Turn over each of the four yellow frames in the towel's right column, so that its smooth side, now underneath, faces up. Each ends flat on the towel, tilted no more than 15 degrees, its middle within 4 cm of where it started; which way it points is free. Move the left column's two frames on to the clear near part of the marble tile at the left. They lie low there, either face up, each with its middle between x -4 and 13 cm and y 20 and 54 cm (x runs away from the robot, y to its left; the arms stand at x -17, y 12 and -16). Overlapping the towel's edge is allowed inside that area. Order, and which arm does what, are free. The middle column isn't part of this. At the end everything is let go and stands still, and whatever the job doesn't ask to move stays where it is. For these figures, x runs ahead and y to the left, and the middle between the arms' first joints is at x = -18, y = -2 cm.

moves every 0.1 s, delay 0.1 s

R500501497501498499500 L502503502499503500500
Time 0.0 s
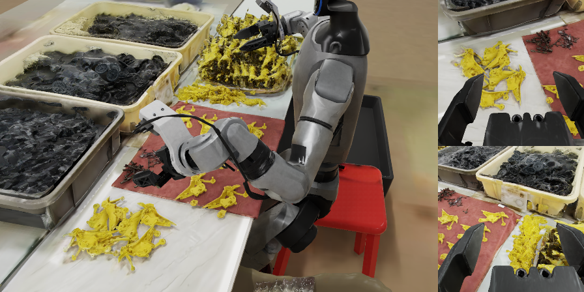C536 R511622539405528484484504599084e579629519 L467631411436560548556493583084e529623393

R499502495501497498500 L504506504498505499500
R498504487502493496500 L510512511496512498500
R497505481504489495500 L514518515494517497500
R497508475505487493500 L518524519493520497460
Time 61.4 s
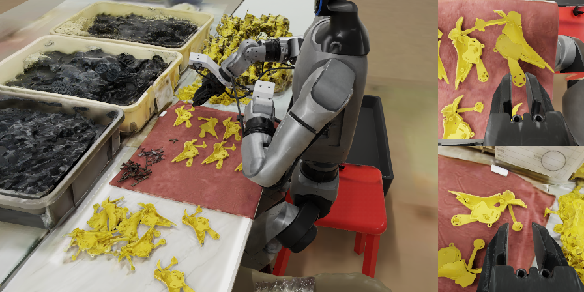C536 R479662523429570502501498600027e554622529 L526663485509573568599503484016e520631414

R497504498 L500511499
R499505498 L501509499
R500507498 L501509499
R500509498 L501510498
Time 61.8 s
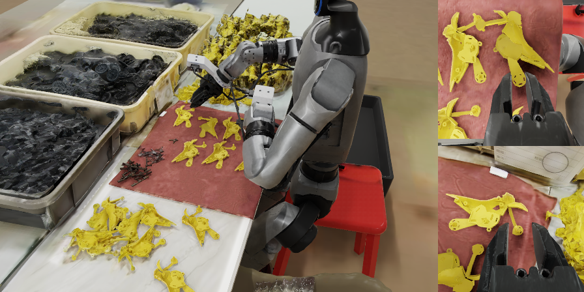C536 R478663523429571502501498600027e553622528 L526666485509573568599503484016e521631413

R500508498 L501509499
R501508498 L501506499
R501508498 L500504499
R501506498 L501502499
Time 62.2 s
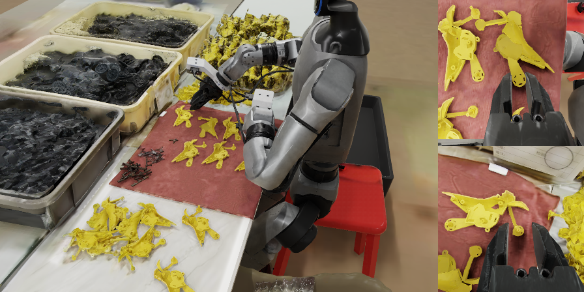C536 R478665523429570502501498600027e553623527 L526668485508573568599503485016e522631412

R502505498 L501502498
R502503498 L501502498
R502503498 L501502499
R502502498
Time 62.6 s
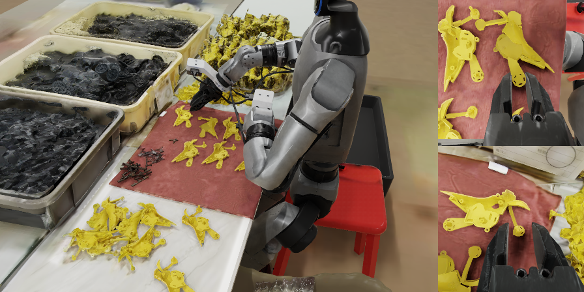C536 R478666523429570502501498600027e553623527 L526669485509573568599503484016e522631412

R501502499
hold
hold
hold
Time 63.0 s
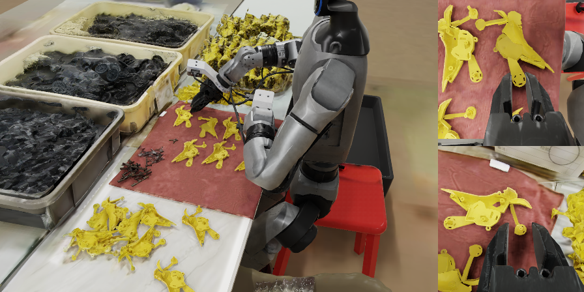C536 R478667523429571502501498600027e553623527 L526669485509573567599502484016e522631412

hold
R500502500499500500493
R500504500499500500493
R500504500500500500490
R500503500500500500493
